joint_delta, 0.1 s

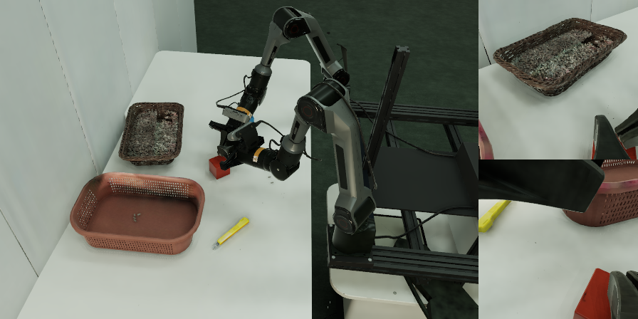R joints 25 123 -49 -48 -51 11, 354 0 84, 38 83 -41, 91 -40 4, 4. L joints -38 109 -27 -1 -60 2, 335 49 149, 76 -58 -30, -61 -79 -2, 30. Camera 215 966 968, 6 -73 -69, -100 -9 1

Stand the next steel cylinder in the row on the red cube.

R475548466462428511498 L460537500451512500501
